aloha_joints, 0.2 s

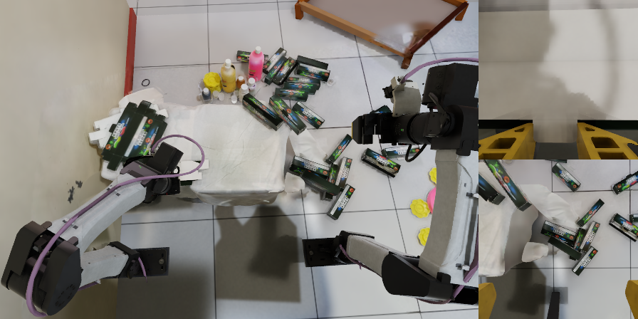R joints -12 78 97 -84 -6 -11, 272 -349 285, 42 2 -91, 1 -100 -2, 94. L joints -30 84 44 -43 -9 -31, 228 209 25, 19 8 -98, 3 -100 -7, 29. Camera 33 -8 846, 31 -2 -95, -5 -100 0
[-0.521, 1.464, 0.768, -0.747, -0.161, -0.539, 0.30, -0.205, 1.362, 1.687, -1.474, -0.104, -0.185, 1.00]

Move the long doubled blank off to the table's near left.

[-0.436, 1.394, 0.711, -0.703, -0.106, -0.425, 0.28, -0.205, 1.362, 1.687, -1.474, -0.104, -0.185, 1.00]
